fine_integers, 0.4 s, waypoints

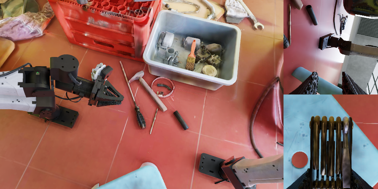R -176 -88 260, 4 50 -86, 100 2 5, 40. L 84 81 174, 9 -94 -34, 15 -32 93, 30. Camera -113 -59 728, 39 12 -91, 31 -95 1
-17579,-8832,25992,-19095,-19742,-5690,4019,8391,8117,17392,19047,2043,-132,3000

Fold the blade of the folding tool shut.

-18646,-9555,21709,-19205,-20331,-5458,0,8385,8006,18161,18866,1789,25,3000
